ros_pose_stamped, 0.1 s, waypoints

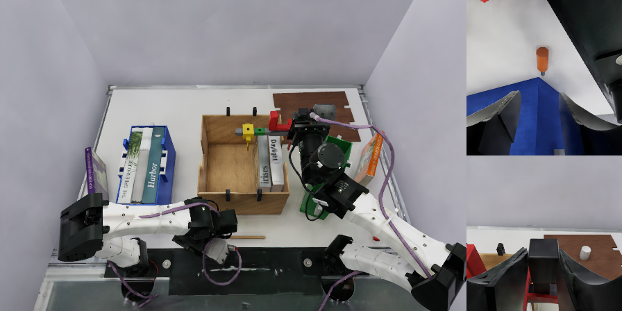R 310 -174 359, 99 1 13, 1 -100 1, 26. L 86 159 70, 12 17 -98, -87 49 -2, 43. Camera -162 15 944, 51 -1 -86, -1 -100 0
right_pose: {position: {x: 0.3103, y: -0.1740, z: 0.3594}, orientation: {x: 0.659, y: 0.006, z: 0.752, w: 0.001}}
right_gripper: {position: 0.0259}
left_pose: {position: {x: 0.0858, y: 0.1588, z: 0.0703}, orientation: {x: -0.504, y: 0.857, z: 0.043, w: 0.093}}
left_gripper: {position: 0.0433}

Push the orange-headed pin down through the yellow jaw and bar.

right_pose: {position: {x: 0.3103, y: -0.1745, z: 0.3593}, orientation: {x: 0.659, y: 0.009, z: 0.752, w: 0.004}}
right_gripper: {position: 0.0000}
left_pose: {position: {x: 0.0880, y: 0.1682, z: 0.0640}, orientation: {x: -0.497, y: 0.857, z: 0.068, w: 0.114}}
left_gripper: {position: 0.0423}
